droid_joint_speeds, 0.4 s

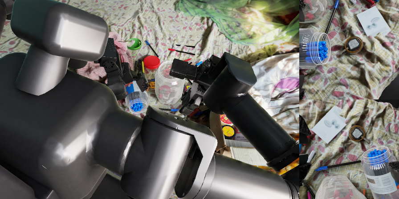R joints -42 -66 49 -135 -1 44 73, 355 -171 153, 1 35 -93, 97 24 10, 17. L joints -95 37 -112 -143 -2 54 -56, 320 25 137, 18 -19 -97, -59 77 -26, 82. Camera -140 -285 860, 53 27 -80, 45 -89 0

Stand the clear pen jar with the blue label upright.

[0.00, 0.00, 0.00, 0.00, 0.00, 0.00, 0.00, 0.79, 0.20, -0.07, -0.09, 0.24, -0.06, -0.09, 0.18, 0.00]
